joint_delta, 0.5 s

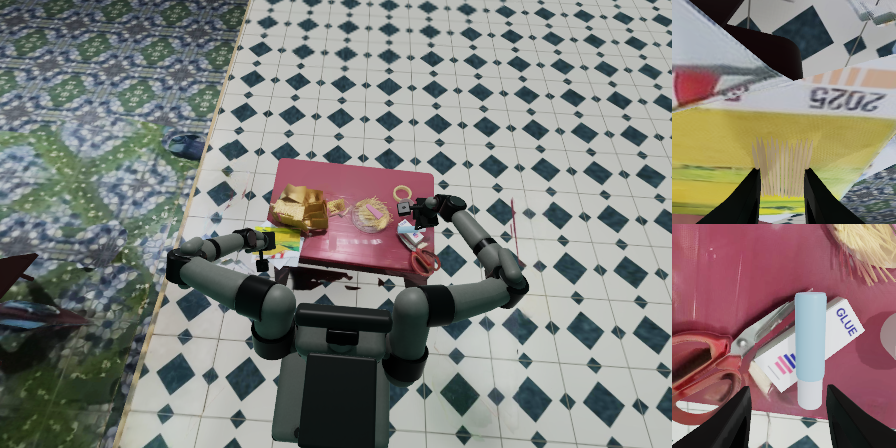R joints -53 61 -56 -96 -1 12 -70, 462 -256 137, -2 21 -98, 99 12 1, 40. L joints -63 61 -95 -91 -69 -13 -25, 397 307 19, 36 7 -93, -17 99 1, 23. Camera -152 16 1259, 47 1 -88, 6 -100 2

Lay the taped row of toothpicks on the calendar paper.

R500500500500500500500501 L500498502502495502506497
